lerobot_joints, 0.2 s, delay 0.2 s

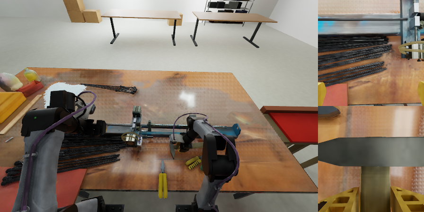R joints 0 108 74 -61 -24 -98, 317 -166 60, -8 40 -91, 99 11 -4, 28. L joints 12 76 99 -84 7 11, 273 265 319, 49 -2 -87, -2 -100 2, 93. Camera -48 -24 799, 70 -2 -72, 0 -100 3
{"right_j1.pos": -0.2, "right_j2.pos": 108.1, "right_j3.pos": 73.7, "right_j4.pos": -60.9, "right_j5.pos": -23.6, "right_j6.pos": -97.5, "right_grip.pos": 30, "left_j1.pos": 11.8, "left_j2.pos": 76.1, "left_j3.pos": 98.6, "left_j4.pos": -83.8, "left_j5.pos": 7.0, "left_j6.pos": 10.6, "left_grip.pos": 100}

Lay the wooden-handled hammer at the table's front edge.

{"right_j1.pos": 3.1, "right_j2.pos": 96.0, "right_j3.pos": 65.9, "right_j4.pos": -52.6, "right_j5.pos": -22.2, "right_j6.pos": -67.6, "right_grip.pos": 0, "left_j1.pos": 11.8, "left_j2.pos": 76.1, "left_j3.pos": 98.6, "left_j4.pos": -83.8, "left_j5.pos": 7.0, "left_j6.pos": 10.6, "left_grip.pos": 100}
